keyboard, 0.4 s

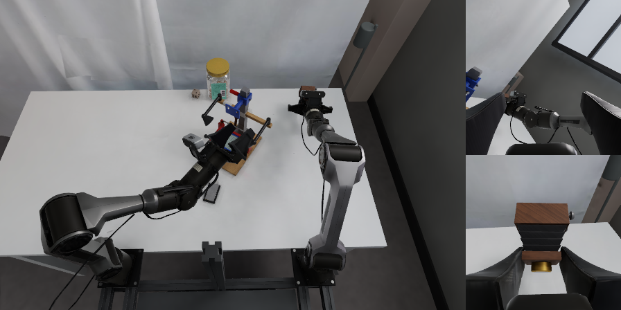R 302 858 745, 5 44 90, 100 0 -6, 39. L 22 611 424, 65 -22 73, 49 -62 -62, 91. Camera 951, 1 87 50, 100 -1 0

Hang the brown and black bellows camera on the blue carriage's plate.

R> a41 r52 s52 i6 q10 x39
